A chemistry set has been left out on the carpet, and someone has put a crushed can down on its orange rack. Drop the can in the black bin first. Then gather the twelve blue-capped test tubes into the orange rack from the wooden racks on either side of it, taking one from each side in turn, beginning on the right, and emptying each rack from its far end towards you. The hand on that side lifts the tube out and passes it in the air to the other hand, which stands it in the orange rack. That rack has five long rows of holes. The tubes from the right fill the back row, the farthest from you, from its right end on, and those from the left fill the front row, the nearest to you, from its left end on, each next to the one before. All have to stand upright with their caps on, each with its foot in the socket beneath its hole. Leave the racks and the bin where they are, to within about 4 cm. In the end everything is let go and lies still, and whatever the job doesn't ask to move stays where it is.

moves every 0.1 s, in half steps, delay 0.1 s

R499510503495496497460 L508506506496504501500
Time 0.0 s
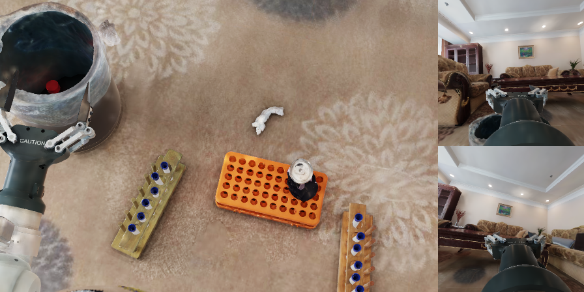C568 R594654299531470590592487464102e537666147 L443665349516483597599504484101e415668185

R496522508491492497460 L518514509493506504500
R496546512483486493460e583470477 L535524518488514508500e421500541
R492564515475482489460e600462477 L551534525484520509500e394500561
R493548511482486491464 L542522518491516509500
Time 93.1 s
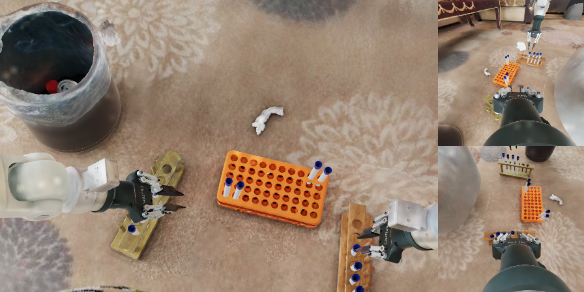C568 R572769306466594507521501598024e613660221 L487754327571569514518502402025e373635296

R511504496
R506502498
R504502499
hold
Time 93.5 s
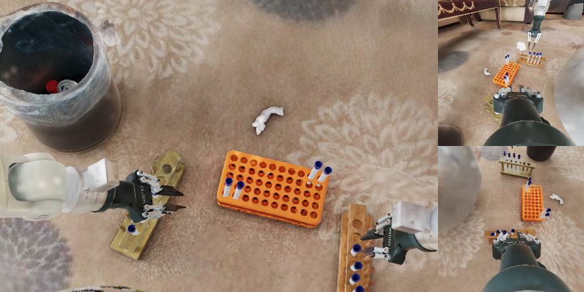C568 R573770305466594507520501598024e613660221 L487754327571569514518502402025e373635296

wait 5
R497508499
R496518499
R490526501
R489530499
R489528499
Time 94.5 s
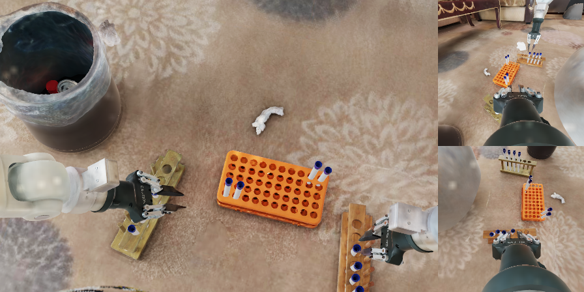C568 R573773306466594507520500598024e612661222 L487754327571569514518502402025e373635296

R491526499
R493516498499500498475
R497508499499500498475
R498502501500500500484
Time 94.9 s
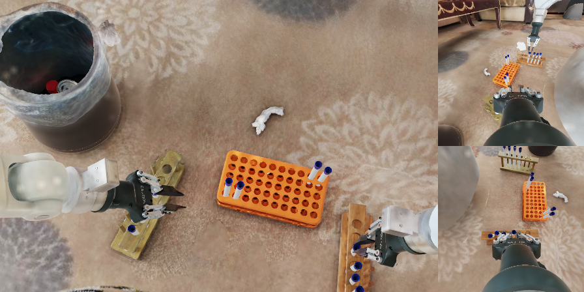C568 R572777306467594506520501598015e611663223 L487754327571569514518502402025e373635296

R497502499500500500486
R497486499500500500486
R497472499500500500486
R498446501 L505500503
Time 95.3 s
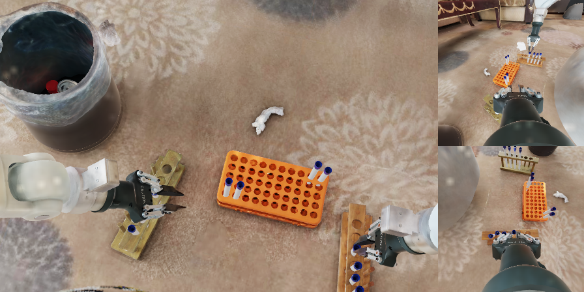C568 R572776305467594506520501598014e611662223 L487754327571569514518502402025e373635296

R497428505 L512500504
R496436508 L512498504
R496436506 L525498511
R496430501 L537498515
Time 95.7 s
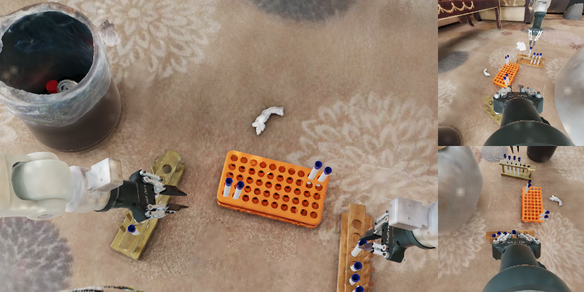C568 R572766305467594506520501598014e614658221 L488754327571569514518502402025e374635296

R500436506 L539496516
R475444508501504502490 L540498518
R456446506501506502490e499502496 L546500523
R450446508503504501490e497506497 L551496521
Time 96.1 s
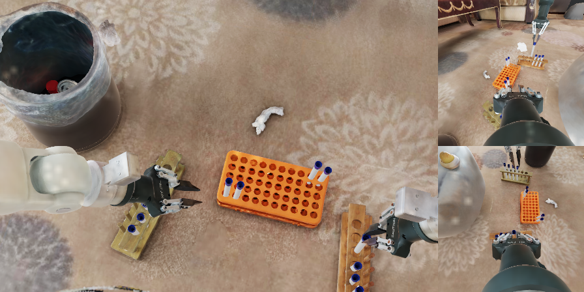C568 R571754305467594506522502598014e617654219 L495755330571569514518501402025e377638300

R441468518503504501490 L547496522
R432488529501504502490 L547498522
R429496534501504502490 L550498523
R443498544500504500490 L550498523e527526512
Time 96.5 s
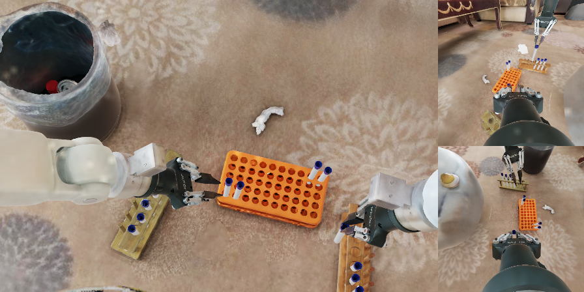C568 R558748310467594508526501597014e614658223 L506754334571569514518501402025e384643304

R453498556500504500490 L549498521e529528511
R458498563500506500490 L551498519
R460500562500506500490 L549500520
R457500561500504500490 L547498522502502499500
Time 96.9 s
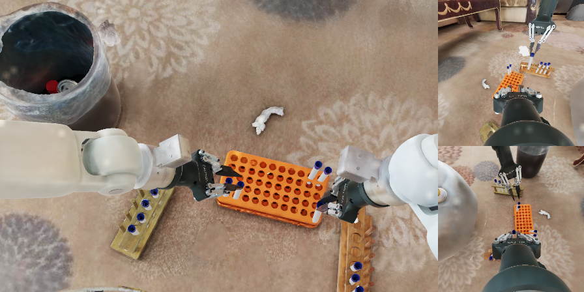C568 R548748320467594509529501596014e608663233 L516754338571569514518501402025e390647307

R460500562500506500490 L548498524
R477500539e472518530 L530498515
R481500532e475516525 L523498511
R479500532 L518500511
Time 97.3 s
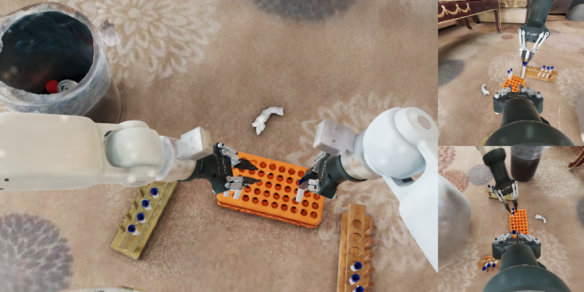C568 R542748330468594510532501595014e602667243 L523754341572568514517502402025e396650311

R474498536500504500490 L525498511
R483500531 L520498510
R485502524 L515498508
R490500520 L513498506
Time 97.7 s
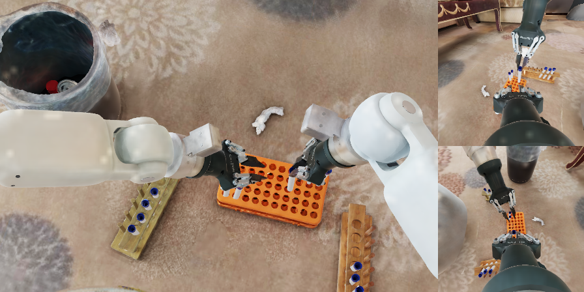C568 R537747336468594510533501594014e598668248 L527754342572568514517502402025e399651312

R492500515 L510498505
R492500513500502500490 L510498505
R492500513 L510498505
R492500513 L509498503
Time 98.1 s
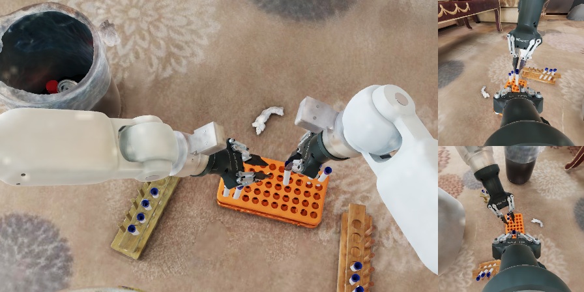C568 R535748339468594510534501594014e595668251 L529754343572568514517502402025e400652312

R492500515500502500490 L508498504
R494500508 L506498504
R499500504 L505498503
L503498501
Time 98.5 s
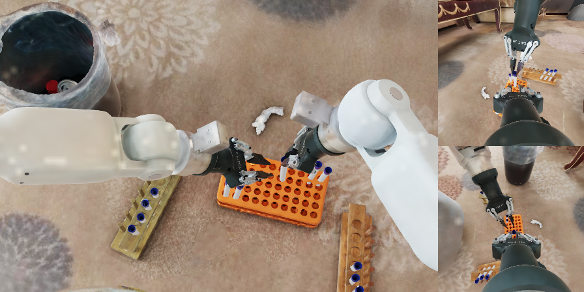C568 R534748341468594510534501594014e594669253 L529754344572568514517502402025e401652313

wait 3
L511500503499500496500
L520502502497500492500
L527508504497500491500
L528514503497500491500
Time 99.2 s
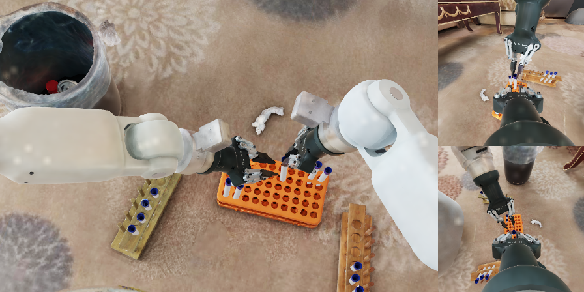C568 R534748341468594511534501594014e594669253 L532754344574566514517501401025e402653313

L529512505
L523510505
L514504504500500500475
L505504503501500502475
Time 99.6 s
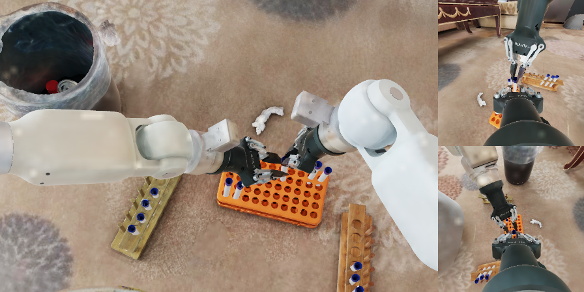C568 R534748341468594511534501594014e594669253 L538756345576563513517499401025e407656313

L500502500501500502484
L500502500500500500489
R498498501501500502514 L500500500500500500489
R498498501501500502511 L500500500500500500489
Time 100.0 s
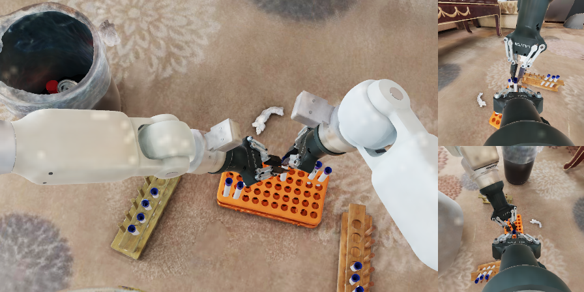C568 R534748341468594511535501594015e594669253 L538756345576564513517499401011e407656313

R499498498500500500509
hold
R509488491e504504488 L504504501
R521478487e515498480 L508508504
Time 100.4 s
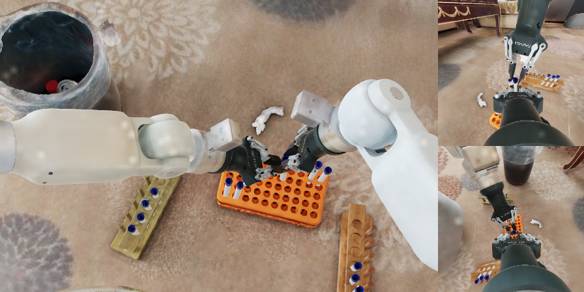C568 R534747341468594511534501594024e595669252 L538756345576564513517499401011e408656314

R539484478506510511500 L514518510501500502490
R554496467510516518500 L518528515
R546506468506514513500 L512522511
R538510475507514515500 L516530516502500506490
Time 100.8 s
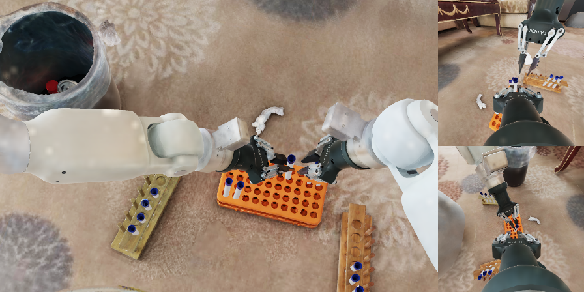C568 R543745336463591517541500591024e599670240 L542759347576564513517500401011e412658314

R540516476513518521500 L527542523501500508490
R544522475507516515500 L524530515e537522498
R537522473507516515500 L518530521e534522495
R538514481513518519500 L519536525501498504490
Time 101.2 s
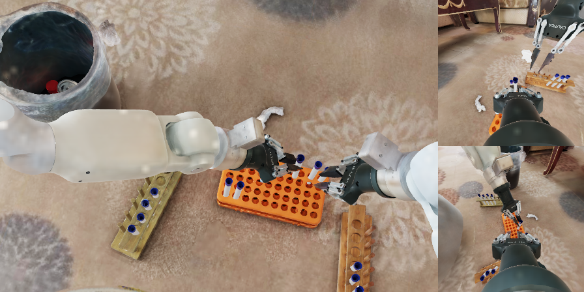C568 R549748332455585527550499586024e602672225 L546765350573567513517501401011e420662315

R545524470506516513500 L523530520
R535518478504512511500 L513522515501500504490
R528512484506510513500e490508457 L506520513
R533518485505512509500e490508459 L507516508
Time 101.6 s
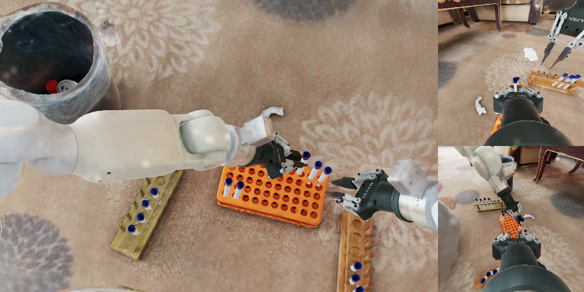C568 R555751328449578537558500581024e602673214 L550770353572568514517502401011e426664314

R523514488503510508500 L506512506
R518508490503506508500 L504512505501500502490
R516508492504506505500 L503510501
R516510492501506504500 L503508501
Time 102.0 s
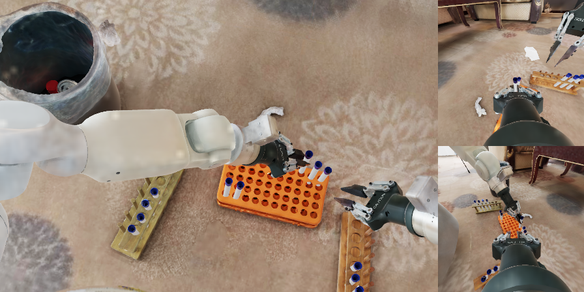C568 R559753326447574542563501578024e601674208 L552772355572568514517502401011e429665314

R514508491501506504500 L501508504499500503490
R516506492501506504500 L505508503
R512508492501504504500 L505506503
R509504497 L501504502
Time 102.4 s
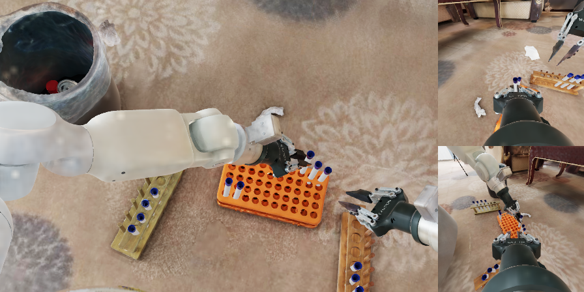C568 R561755325446572545566502576024e601674205 L553773355571569513517502401011e431666314

R506502498
hold
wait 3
L500508500
L501516502502500499490
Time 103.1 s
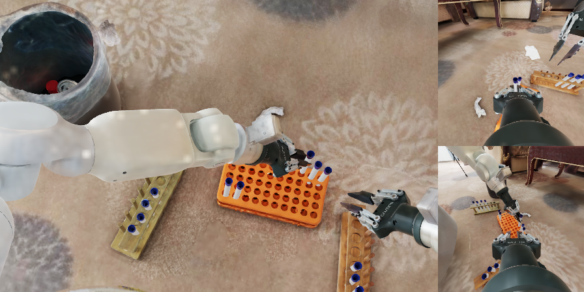C568 R562755324446571545566502575024e600674205 L553774355571569513517502401011e432666314

L500526500
L497530499
L496532499
L496534501
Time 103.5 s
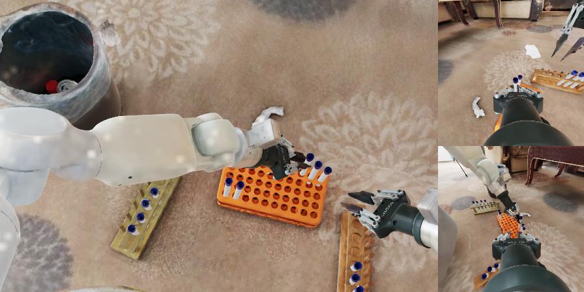C568 R562755324446571545566502575024e600674205 L553778355571569514517502401011e434668313

L496524499
L498522501
L498520501
L497522499
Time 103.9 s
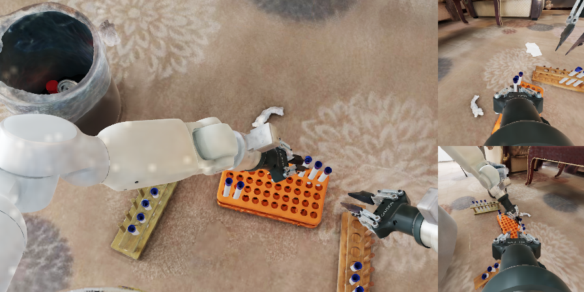C568 R562755324446571545566502575024e600674205 L553782356571569514517502402011e437670312

L496518499
L498516501
L500516500
L499516498
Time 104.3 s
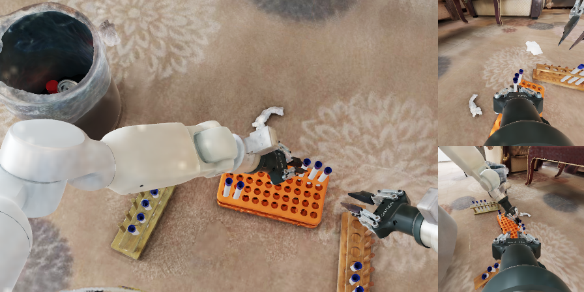C568 R562755324446571545566502575024e600674205 L553786356571569514517502402011e440671310

L498514501
L498508501
hold
hold
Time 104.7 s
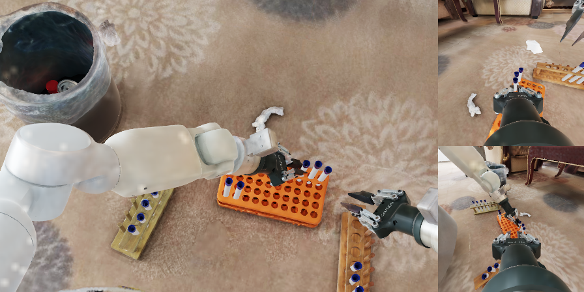C568 R562755324446571545566502575024e600674205 L553788355571569514517502402011e441672309

hold
L498502501500500500514
L497500499500500500514
L497500499500500500512
hold
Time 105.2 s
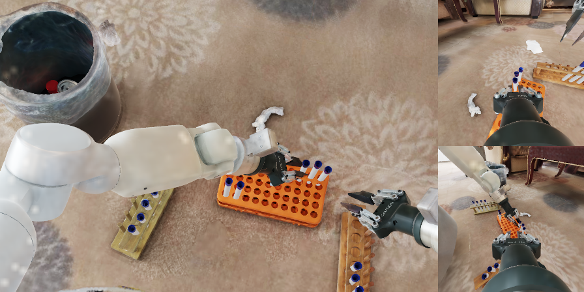C568 R562755324446571545566502575024e600674205 L553788355571569514517502401022e441672310

L485488499
L473474496
L449444494501504504500
L436422485501512508500
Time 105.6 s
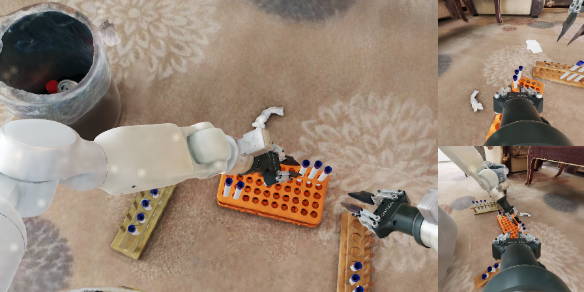C568 R562755324446571545566502575024e600674205 L547785355570570514517503402024e434669311

L424412481502518512500
L422416475501520515500
L428440473500518513500e424452506
L436462479501514510500e440468497
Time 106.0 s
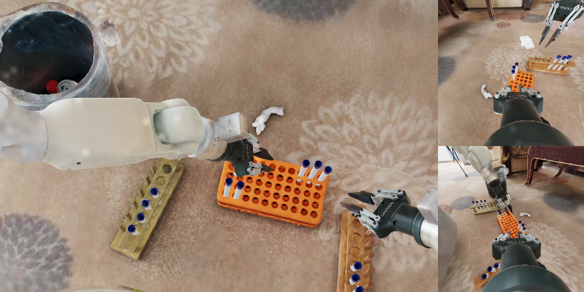C568 R562755324446571545566502575024e600674205 L530771352564577507506505400024e416657317

L438476479499512509500
L458482487499510504500
L453488492502508506500
L442494484501510508500
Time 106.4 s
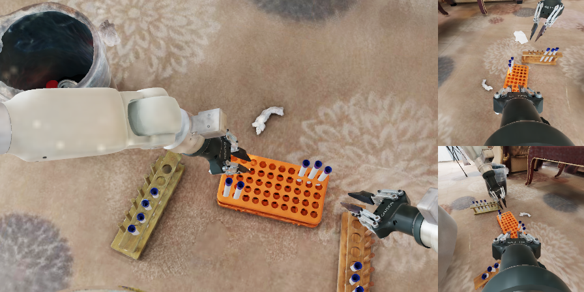C568 R562755324446571545566502575024e600674205 L519767349560580503498505400024e406651316

L427494484499512511500
L450494489500508506500
L453494491500508506500
L440496484501510508500
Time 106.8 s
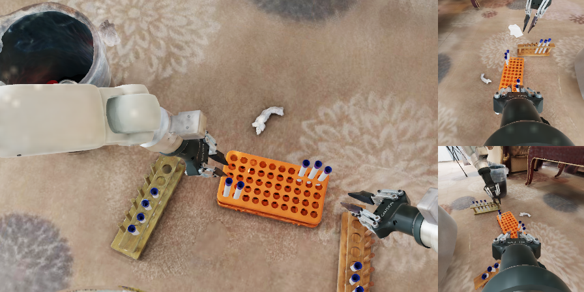C568 R562755324446571545566502575024e600674205 L507766346555584499491505401024e400646315

L427496489501510510500e459480484
L449496487500508506500e470490485
L456494487500508506500
L445496487501510508500
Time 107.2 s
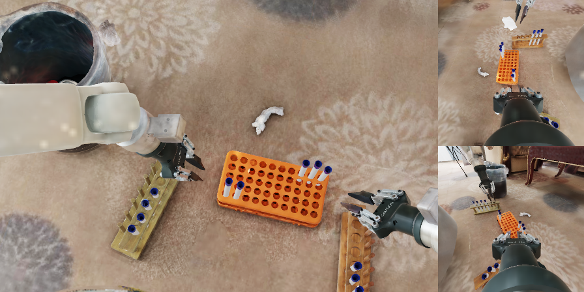C568 R562755324446571545566502575024e600674205 L495766344550587496485504401024e395643313

L429496488501510510500
L450498489500508506500
L456500489500508506500
L456504489502508506500
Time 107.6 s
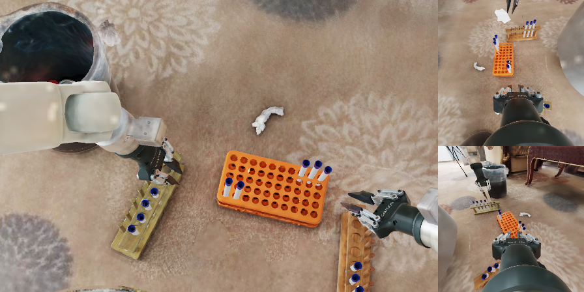C568 R562755324446571545566502575024e600674205 L483766341543590493477503403024e389639311

L453506491500506506500
L463506489499506504500
L473502494501506504500e487500487
L475502496
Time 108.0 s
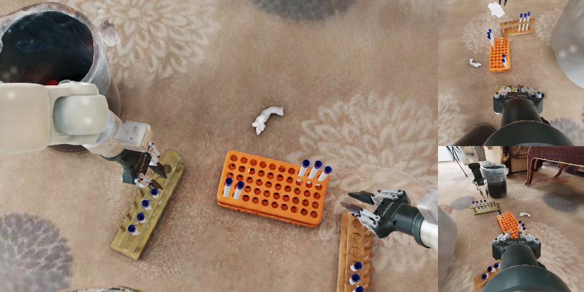C568 R562755324446571545566502575024e600674205 L475768340539592492472503404024e387637310

L486500496499502503500
L487500498
L487502500
L484504497501502502500
